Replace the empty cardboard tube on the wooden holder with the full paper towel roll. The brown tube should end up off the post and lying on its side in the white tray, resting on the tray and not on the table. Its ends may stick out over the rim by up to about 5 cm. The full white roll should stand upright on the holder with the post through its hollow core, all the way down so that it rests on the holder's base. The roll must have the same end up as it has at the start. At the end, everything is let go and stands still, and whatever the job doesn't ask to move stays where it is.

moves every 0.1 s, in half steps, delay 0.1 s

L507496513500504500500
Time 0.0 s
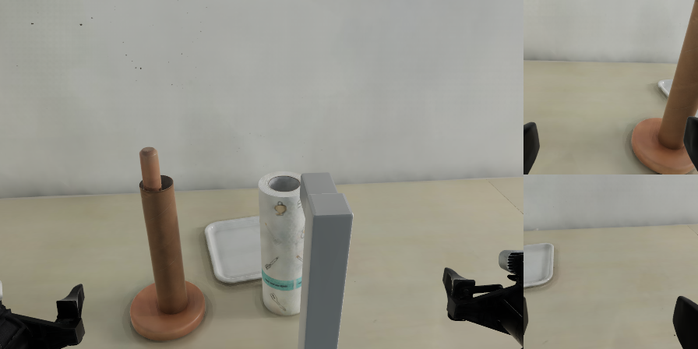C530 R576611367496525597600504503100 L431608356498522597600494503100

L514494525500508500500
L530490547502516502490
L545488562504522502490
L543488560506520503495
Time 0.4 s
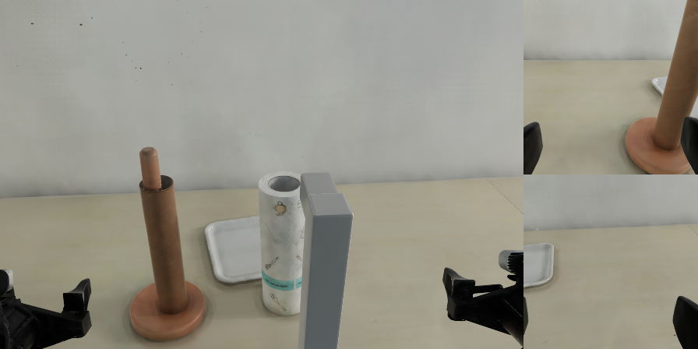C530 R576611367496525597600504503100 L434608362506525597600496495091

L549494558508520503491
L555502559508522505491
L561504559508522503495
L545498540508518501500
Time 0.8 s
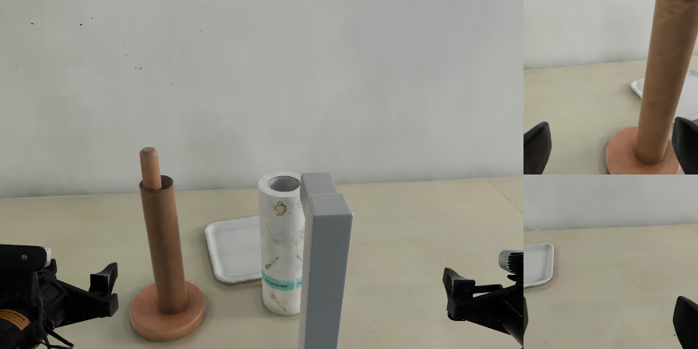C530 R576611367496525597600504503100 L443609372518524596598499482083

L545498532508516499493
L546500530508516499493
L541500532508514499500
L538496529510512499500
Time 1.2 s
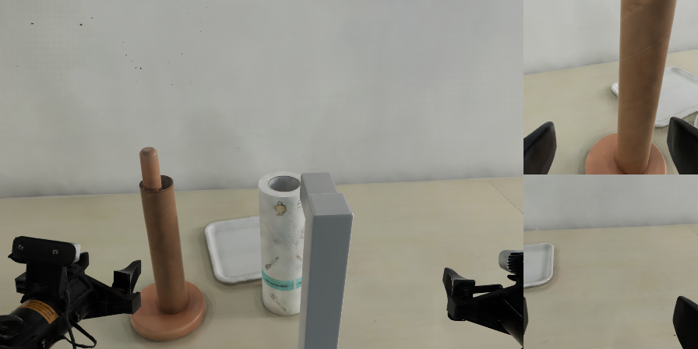C530 R576611367496525597600504503100 L449611376524522594597500475076

L534494525508512499500
L529494518506510499500
L525496516506508497500
L523498514506506497500
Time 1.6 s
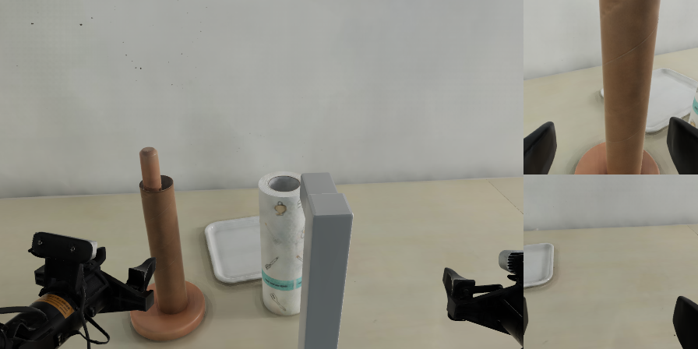C530 R576611367496525597600504503100 L453613379529521593595501470076

L523496514506506497500
L521496512506506499500
L519496514504506498500
L513496509
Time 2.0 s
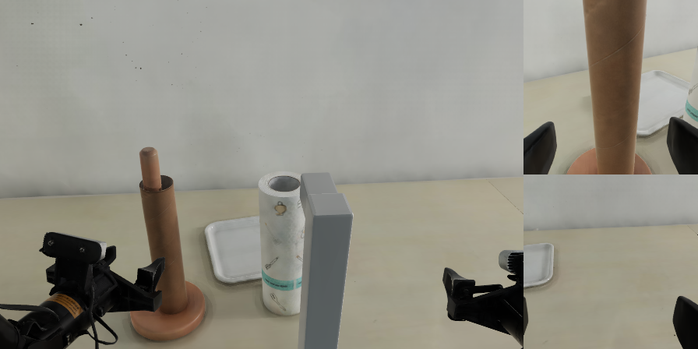C530 R576611367496525597600504503100 L456613380532520593595501468076

L509494507
L506494504
L506494504
L503494506
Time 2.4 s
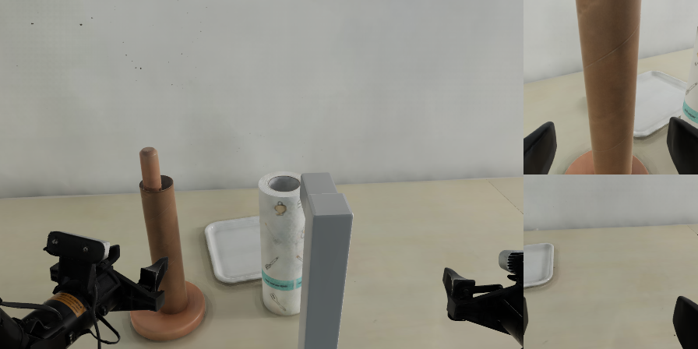C530 R576611367496525597600504503100 L456613380533520592594502466076

L503496506
L504496504
L502498502
hold
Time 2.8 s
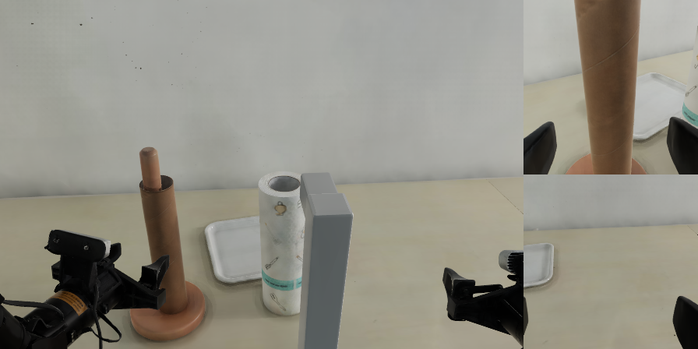C530 R576611367496525597600504503100 L457613381533518592594501466076

hold
hold
hold
L505500510
L508502523
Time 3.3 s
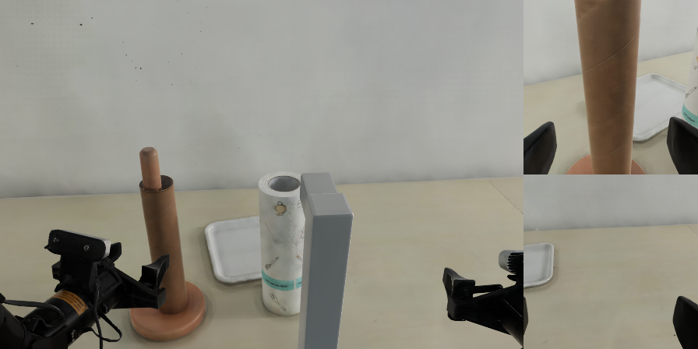C530 R576611367496525597600504503100 L457613381533518592594501466076

L518504546502500500495
L525506564502500500495
L526506568502500500495
L523506564502498500495
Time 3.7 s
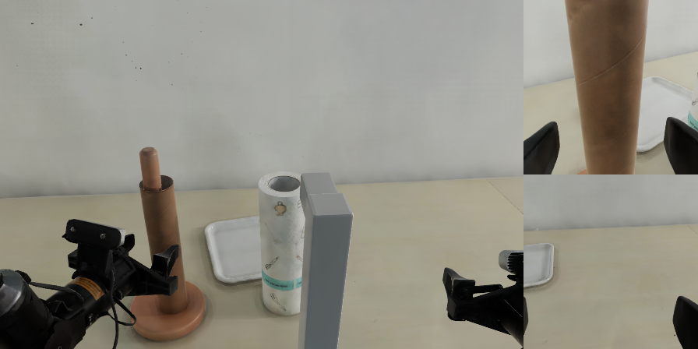C530 R576611367496525597600504503100 L461614391534518592594501465071

L516506544500498500495
L510506527500500500495
L503504512500500502495
L502504504500500502495
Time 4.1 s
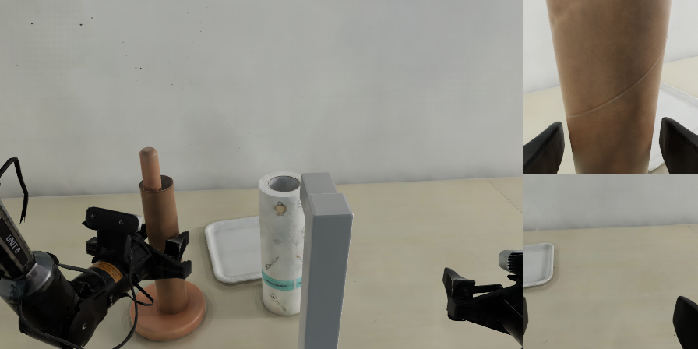C530 R576611367496525597600504503100 L463615397533518593594501466063

L500500502500500502495
L500500502500500502495
L500500502500500502495
L500502500500500502495
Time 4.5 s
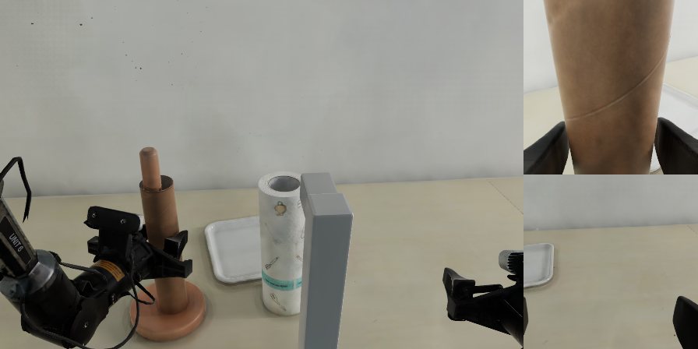C530 R576611367496525597600504503100 L463615397534517593594501466057

L500502500500500502495
L498502500500500500495
L500502500498500500495
L500502500498500500495
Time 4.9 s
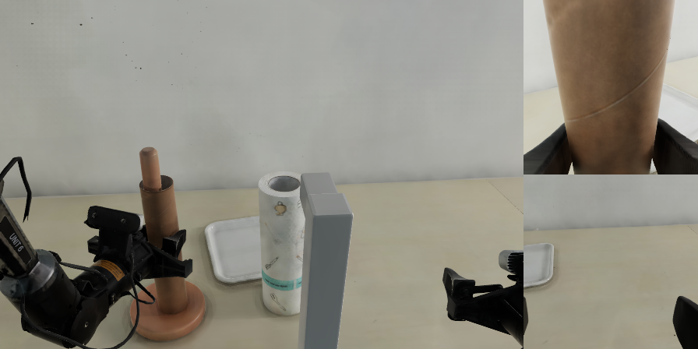C530 R576611367496525597600504503100 L463615397534518593594501466050

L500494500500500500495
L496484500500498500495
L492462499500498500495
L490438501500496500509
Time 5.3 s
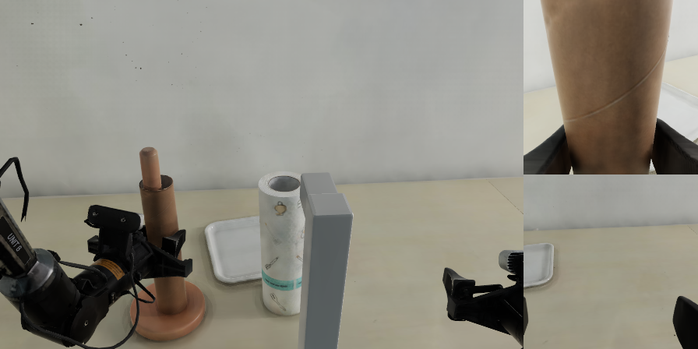C530 R576611367496525597600504503100 L463612397533519592594501466050

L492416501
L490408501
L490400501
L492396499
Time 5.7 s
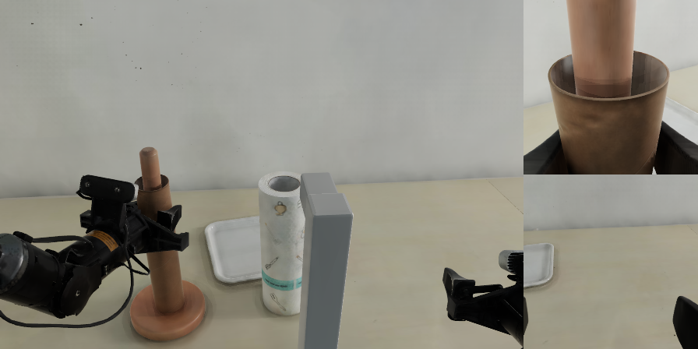C530 R576611367496525597600504503100 L462599398532518593594502467049

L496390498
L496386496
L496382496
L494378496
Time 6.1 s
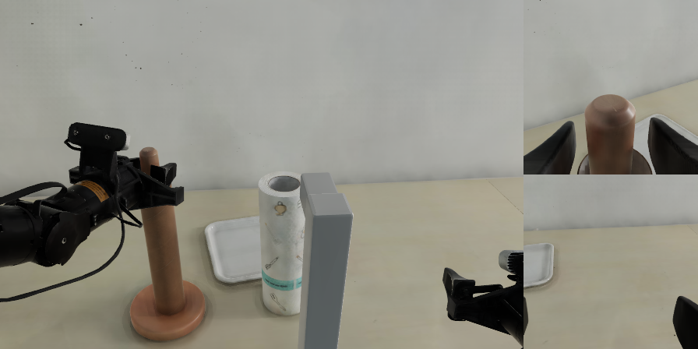C530 R576611367496525597600504503100 L462580398532518593594502467049

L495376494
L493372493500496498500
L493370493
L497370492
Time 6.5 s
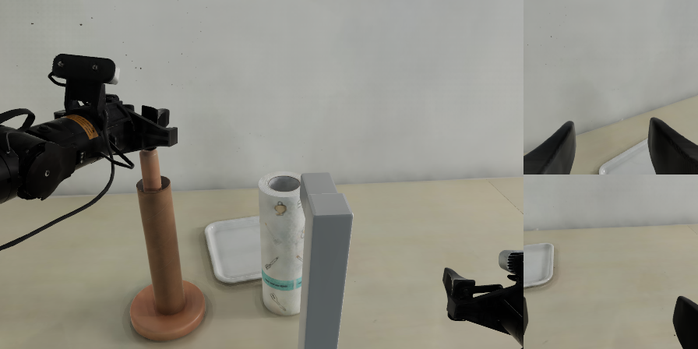C530 R576611367496525597600504503100 L461559399529518594595502470049

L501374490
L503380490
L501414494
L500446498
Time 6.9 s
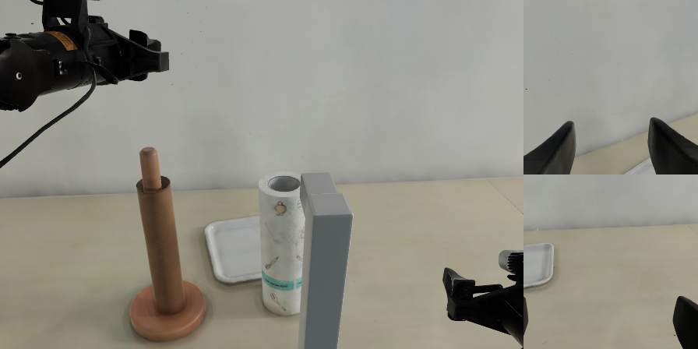C530 R576611367496525597600504503100 L461537398531516594595502469049

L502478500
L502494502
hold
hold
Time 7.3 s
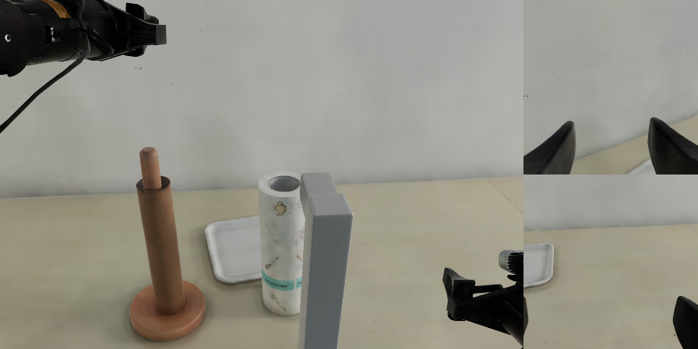C530 R576611367496525597600504503100 L461535398531517594595502469049

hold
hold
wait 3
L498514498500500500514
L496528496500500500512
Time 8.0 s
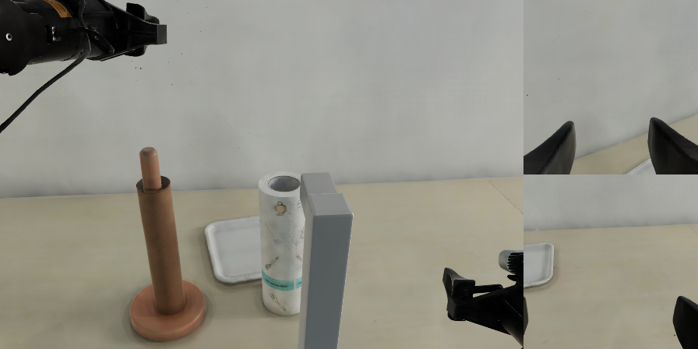C530 R576611367496525597600504503100 L461535398531518594595502469056

L495554490502500502507
L492568479506500503500
L492558477508500501500
L492558475512500501500
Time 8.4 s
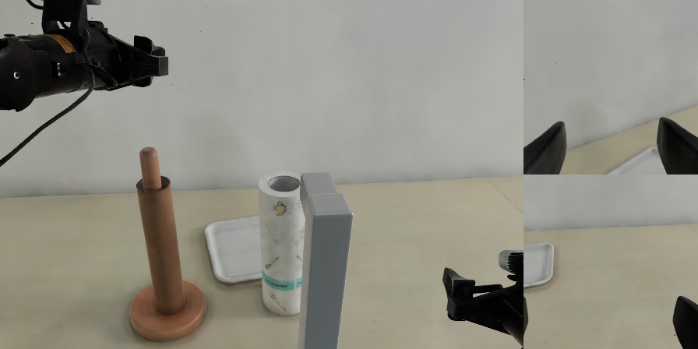C530 R576611367496525597600504503100 L461547396530520593595501469062

L492560473514500499500
L490566471514500499500
L492568471514502499500
L495570469514502499500
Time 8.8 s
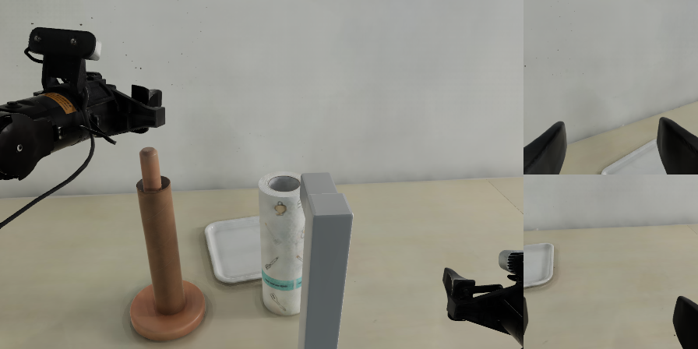C530 R576611367496525597600504503100 L459559393530515594595503469062

L497568470514502497500
L497568470514502497505
L497568470514502497505
L496568472512502497500
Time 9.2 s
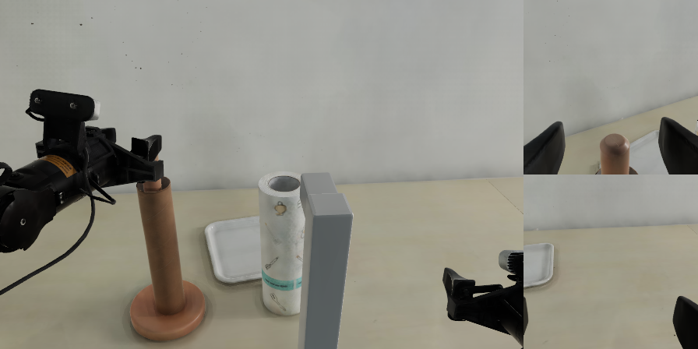C530 R576611367496525597600504503100 L458573388531511594595504469066

L498570472510502497500
L498572474508502497500
L498574476506502497500
L498578480502502498505
